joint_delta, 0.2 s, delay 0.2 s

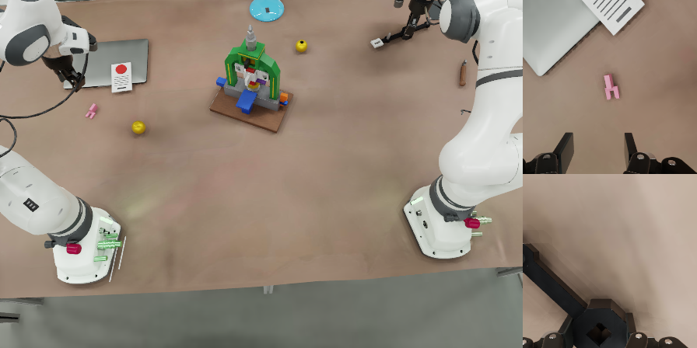R joints 1 53 -10 -79 11 130 -80, 722 -612 14, 0 0 -100, 91 -41 0, 47. L joints -41 -23 39 -153 40 132 5, 410 558 198, 9 22 -97, -59 -77 -23, 49. Camera -315 14 1057, 41 -2 -91, -6 -100 -1

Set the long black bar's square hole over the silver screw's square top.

R504469498485496484502459 L500500500500500500500501
